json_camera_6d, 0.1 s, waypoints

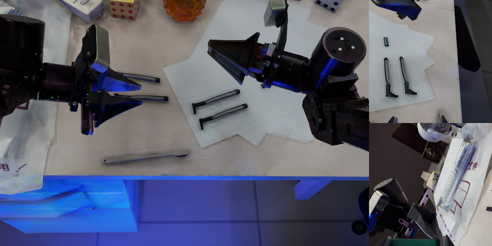R 50 -117 612, -95 -30 9, 7 10 99, 37. L -83 -48 623, 92 9 38, 14 83 -54, 28. Camera 697, 5 -44 -89
{"right": {"position": [0.050, -0.117, 0.612], "rotation": [0.306, -0.949, 0.078, 0.065, 0.103, 0.993], "gripper": 0.037}, "left": {"position": [-0.083, -0.048, 0.623], "rotation": [0.361, -0.550, -0.753, 0.143, 0.830, -0.538], "gripper": 0.028}}

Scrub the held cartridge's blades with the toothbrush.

{"right": {"position": [0.059, -0.103, 0.628], "rotation": [0.044, -0.972, -0.231, 0.186, -0.219, 0.958], "gripper": 0.000}, "left": {"position": [-0.086, -0.009, 0.649], "rotation": [0.474, -0.495, -0.729, 0.136, 0.858, -0.495], "gripper": 0.029}}
